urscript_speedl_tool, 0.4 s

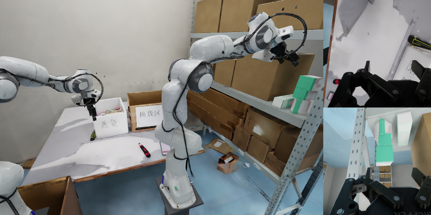R 700 139 883, 76 65 7, -10 1 100, 88. L -488 531 986, 0 100 0, -60 0 80, 88. Camera 808, 0 41 91, 100 0 0

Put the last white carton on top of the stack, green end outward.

speedl(in_tool([0.000, 0.000, 0.001, 0.00, 0.00, 0.00]), a=5) # right
rq_move(1) # right
speedl(in_tool([0.000, 0.000, 0.000, 0.00, 0.00, 0.00]), a=5) # left
rq_move(0) # left
